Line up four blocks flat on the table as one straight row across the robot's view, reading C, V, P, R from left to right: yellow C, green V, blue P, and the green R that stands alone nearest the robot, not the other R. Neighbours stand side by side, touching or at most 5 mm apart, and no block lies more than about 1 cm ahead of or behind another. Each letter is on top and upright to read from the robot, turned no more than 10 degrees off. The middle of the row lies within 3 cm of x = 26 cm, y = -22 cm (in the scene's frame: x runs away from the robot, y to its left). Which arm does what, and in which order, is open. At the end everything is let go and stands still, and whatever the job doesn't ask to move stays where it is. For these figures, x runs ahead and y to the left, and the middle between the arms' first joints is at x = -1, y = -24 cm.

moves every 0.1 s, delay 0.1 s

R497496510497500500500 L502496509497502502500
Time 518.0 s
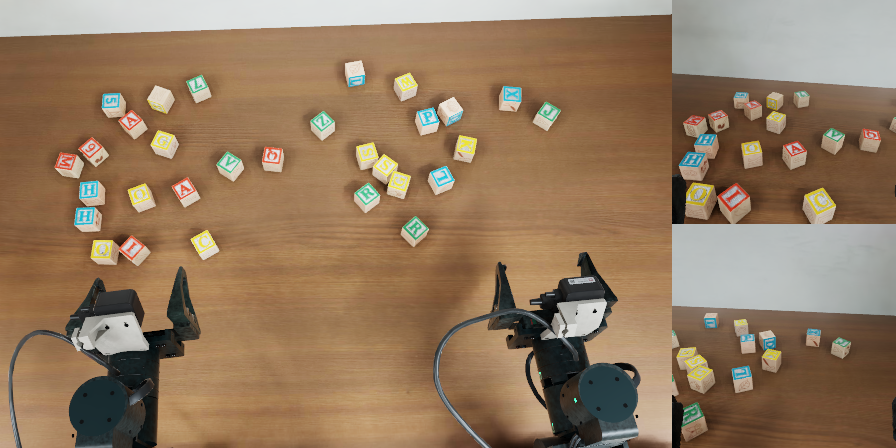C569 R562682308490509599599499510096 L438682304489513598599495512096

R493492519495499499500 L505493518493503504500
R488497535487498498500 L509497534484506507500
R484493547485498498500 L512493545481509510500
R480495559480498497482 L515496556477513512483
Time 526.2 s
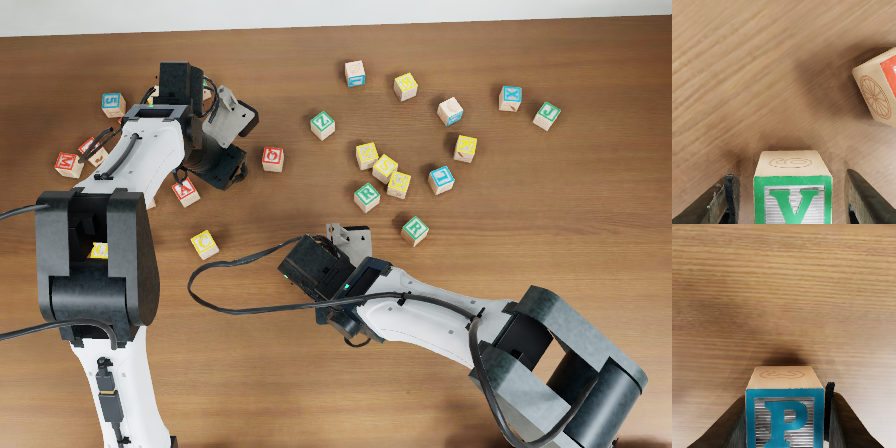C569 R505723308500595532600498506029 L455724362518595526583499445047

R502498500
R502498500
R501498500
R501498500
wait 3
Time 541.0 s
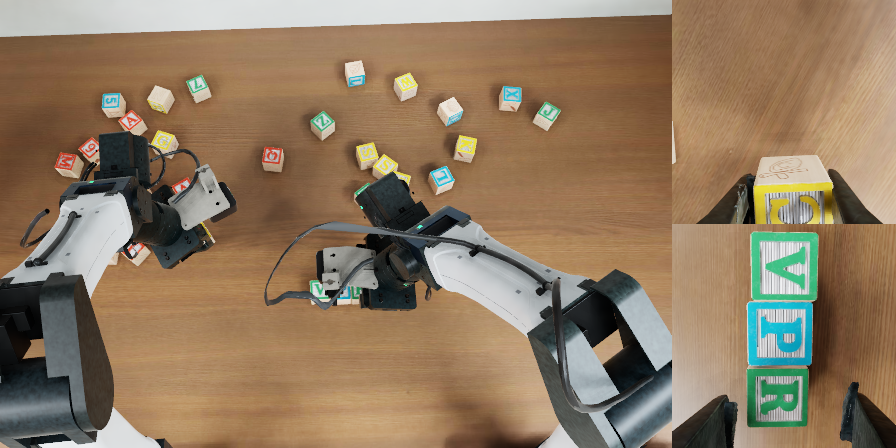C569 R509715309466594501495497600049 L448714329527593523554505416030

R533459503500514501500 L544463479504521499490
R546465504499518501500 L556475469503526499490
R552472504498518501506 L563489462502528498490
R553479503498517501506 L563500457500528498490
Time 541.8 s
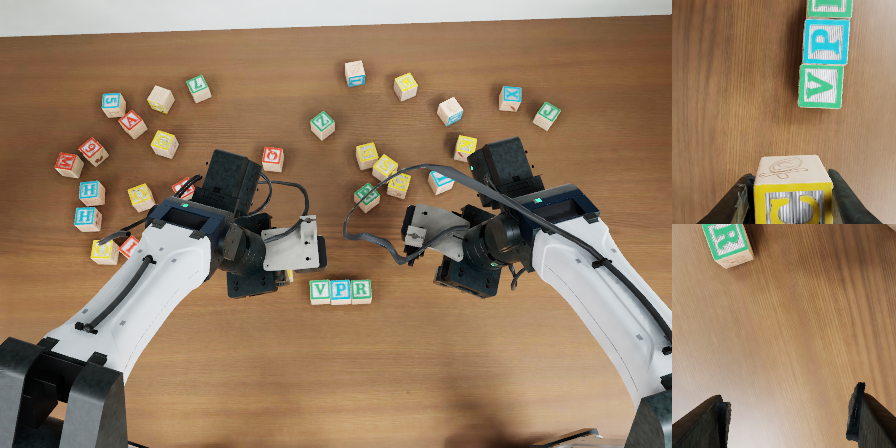C569 R539700313470595508530502595055 L482709311535593510508507401030

R511497497 L501522488496502500490
R504496497 L498515488495501501490
R501496497 L499509490496501500490
R501496497 L499508491497501500490
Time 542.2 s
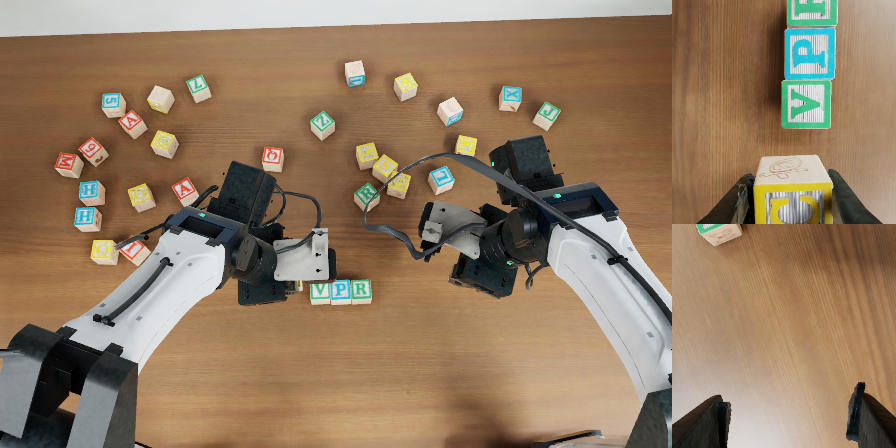C569 R541700313470595508532502595055 L483712311535593509507507400030

R501496497 L499508491497501500490
R501496497 L499508491497501500490
R500496498 L499506493
R499497498 L500504496
R499498499 L501502498
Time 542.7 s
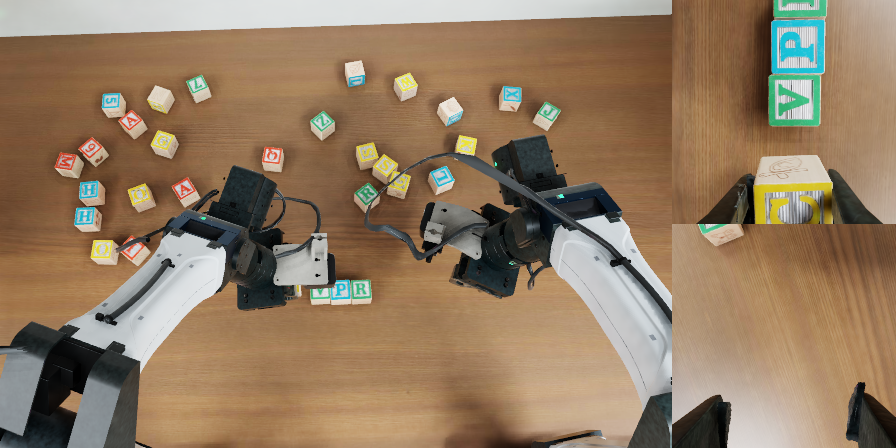C569 R541699313469595508531501595055 L482714309534594506507504400030

R500500498
hold
hold
hold
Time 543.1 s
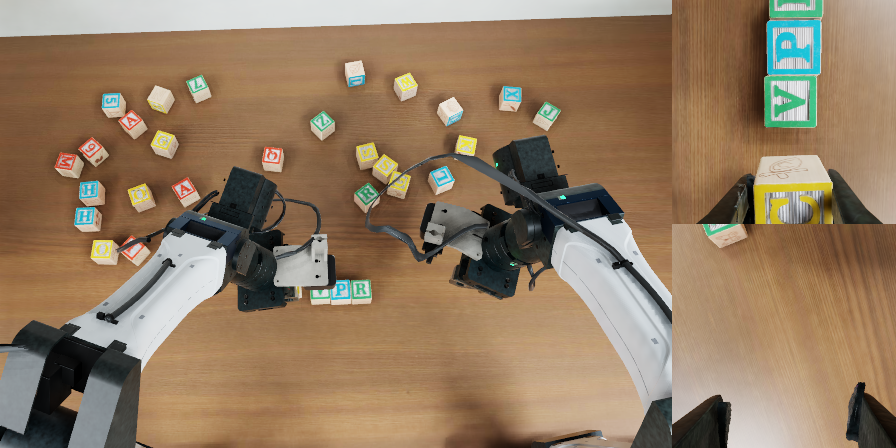C569 R541699313469595508530502595055 L482714308535594506507504400030

hold
L501504500499500501490
L502509500
L503515500497500501490
L503519500496500502490
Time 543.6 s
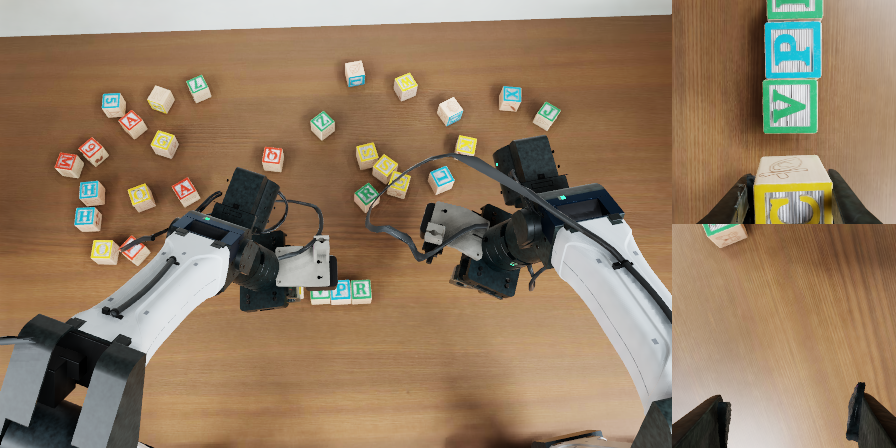C569 R541699313469595508530502595055 L483717309535594505506503400030

L504520500496500502490
L506517501497499502490
L507511501
L507507502
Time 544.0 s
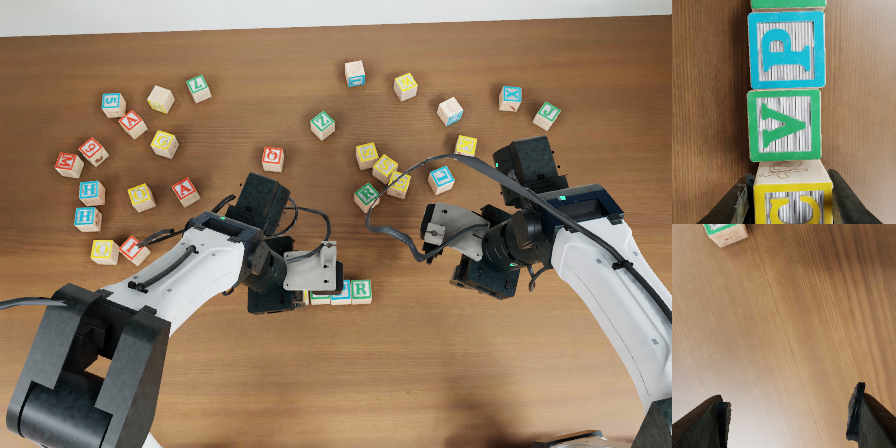C569 R541699312469595508530502595055 L485723308533594500504499400030

L504503502
L501501502
L499499503
L499499503
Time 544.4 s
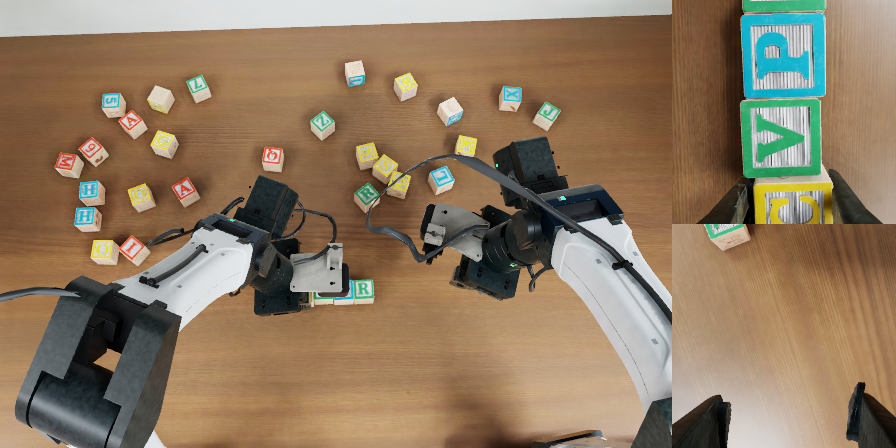C569 R541699312469595508530502595055 L486724308533594500504498400030

L499499503
L499499503
L499499503
L499499503
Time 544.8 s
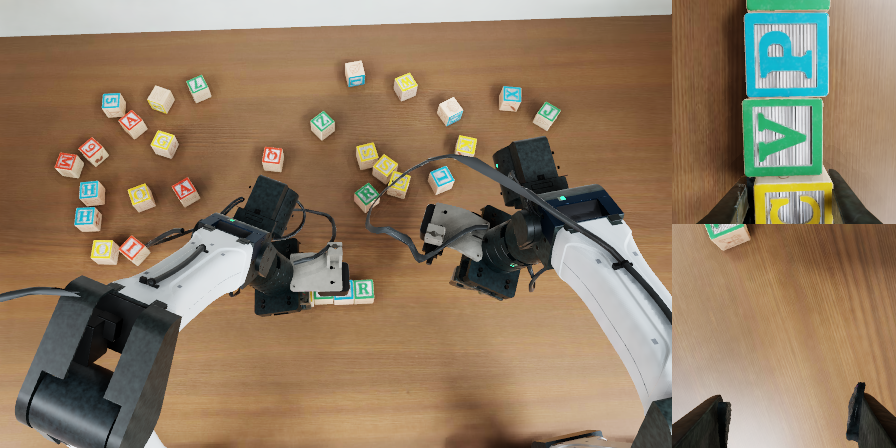C569 R541699312469595508530502595055 L486724308533594500506498400030

L500499503
L500499502
L501499502
L501499502
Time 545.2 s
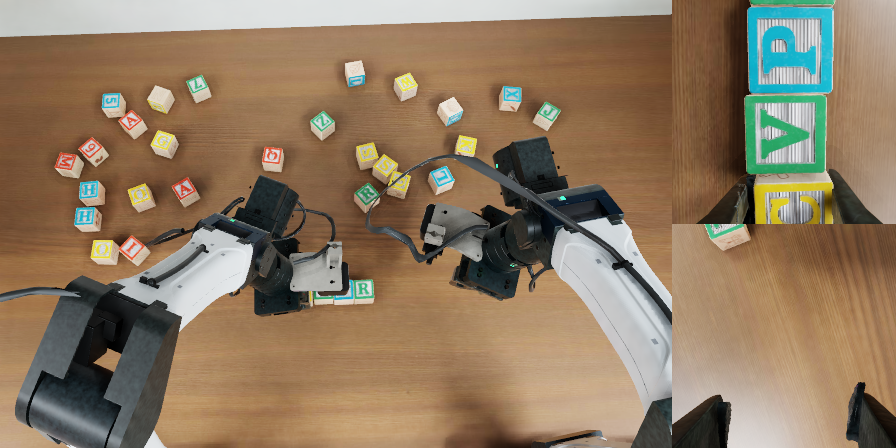C569 R541699312469595508530502595055 L486724308532595500506498400030

L501499502
L501499502500501500521
L501499502500501499521
L501499502500501499514
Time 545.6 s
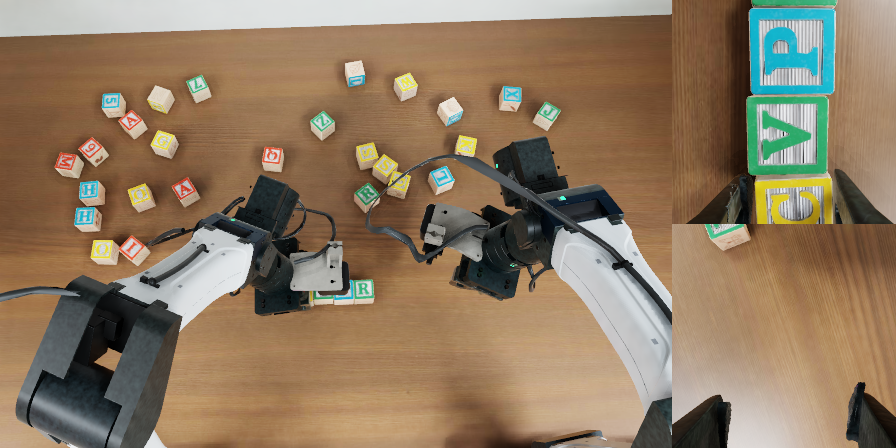C569 R541699312469595508530502595055 L486724309532595501506499400049

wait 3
L500489499502500499500
L500479500504500498500
L501467502507500497500
L502456504511500495500
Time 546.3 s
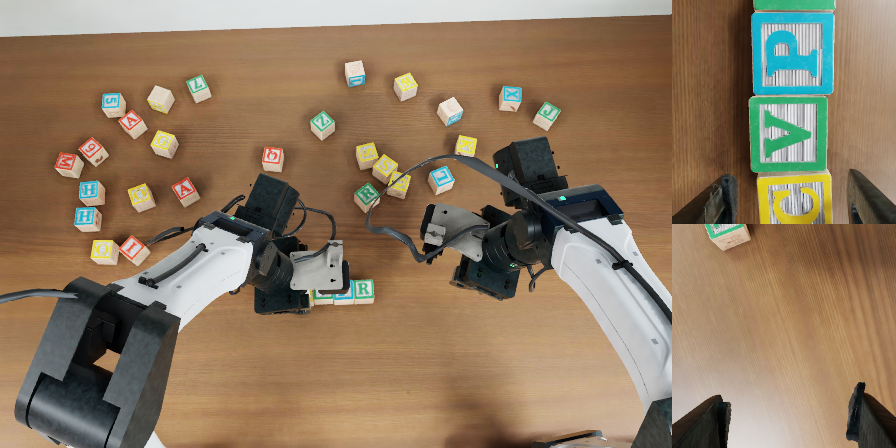C569 R541699312469595508530502595055 L486721308533595502506500400049

L492452505509495496500
L483452504505490498500
L467458504502484499500
L454463505501479499500
